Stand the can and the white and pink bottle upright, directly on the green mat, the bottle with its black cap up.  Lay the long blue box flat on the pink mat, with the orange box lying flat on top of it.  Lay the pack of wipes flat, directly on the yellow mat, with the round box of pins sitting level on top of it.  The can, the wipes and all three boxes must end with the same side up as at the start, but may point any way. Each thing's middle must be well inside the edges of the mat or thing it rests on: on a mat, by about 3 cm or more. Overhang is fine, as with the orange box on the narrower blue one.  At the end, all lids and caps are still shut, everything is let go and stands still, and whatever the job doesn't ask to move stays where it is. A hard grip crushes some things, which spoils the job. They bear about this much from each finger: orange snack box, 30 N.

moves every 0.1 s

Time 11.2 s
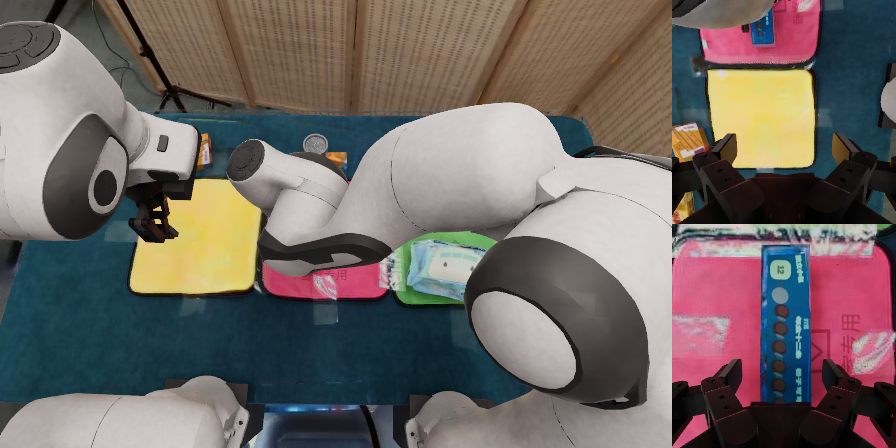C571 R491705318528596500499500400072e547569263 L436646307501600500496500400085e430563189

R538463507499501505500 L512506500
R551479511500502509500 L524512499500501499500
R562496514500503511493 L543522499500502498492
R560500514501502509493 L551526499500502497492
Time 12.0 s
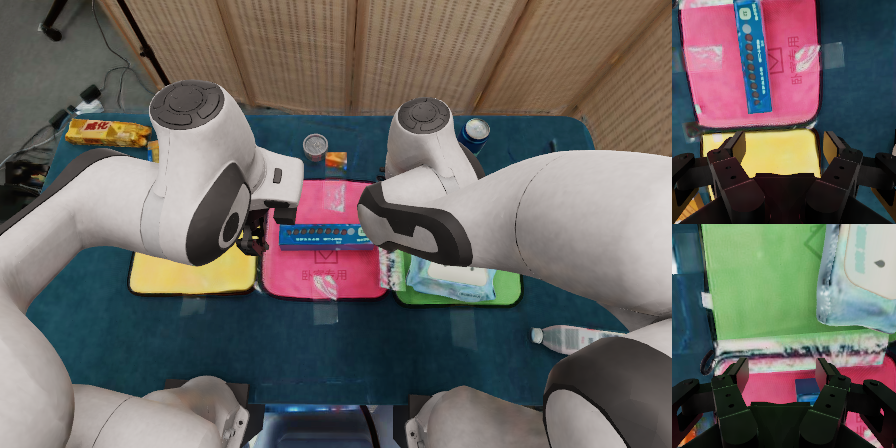C571 R535696327507600500492500400061e554557241 L468662305506600499491500400070e429558199

R557498485501502509493 L558529500500502497491
R557498479501502510500 L557528500500502497494
R554498473501502510494 L558528499500502497491
R552498470502502509500 L559529500499502497495
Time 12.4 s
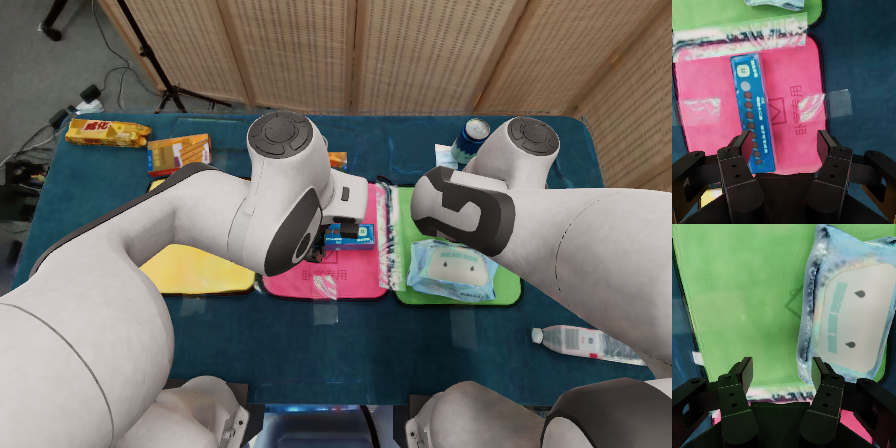C571 R561695317493600501488500401051e552555231 L495676304511599499487500401057e436555217

R549499465501502508493 L558529500500502497491
R550498463501502508500 L559529499499502497495
R549499462501502509494 L558530499500502497488
R548500463502503509500 L557531500500503497494
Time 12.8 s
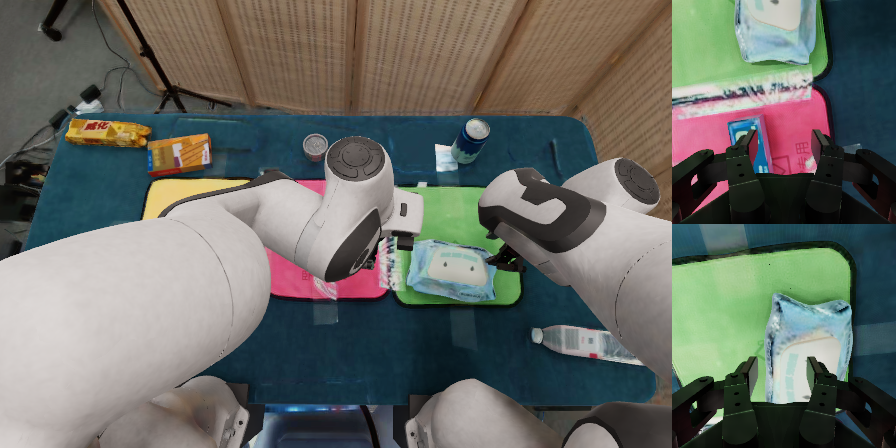C571 R579695304482598502485500401045e552554225 L516686303515599498484500401049e444555234

R544506466501502508495 L550533501500502498491
R539511470501501506500 L542534500499501498500
R522516484500501503500 L525529501
R510519493 L511524501
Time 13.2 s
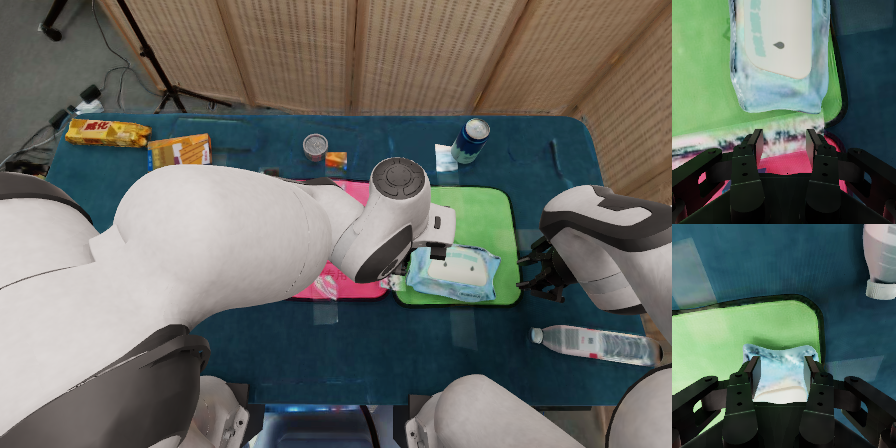C571 R595700291473596504482499402040e559554226 L534701302518598496482500402040e454562253

R500512501 L500511502
R500504501 L500503501
R502498500
hold
